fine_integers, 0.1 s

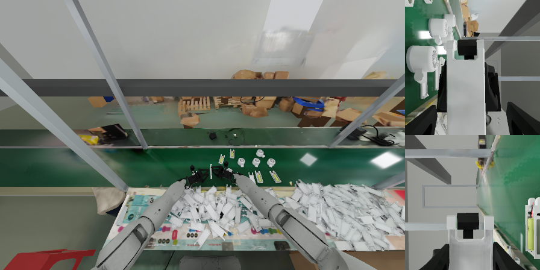R 641 -17 128, 41 91 -1, -1 0 -100, 37. L 604 23 134, 44 -90 0, -1 0 100, 61. Base. Camera 157 62 927, 74 0 -67, 0 -100 0
64069,-1687,12803,-15522,3384,-3234,3668,60372,2296,13430,15409,3554,3657,6131,0,0,0

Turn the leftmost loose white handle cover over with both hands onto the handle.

64072,-1688,12803,-15540,3400,-3238,0,60251,1722,13397,15409,3554,3657,6230,0,0,1
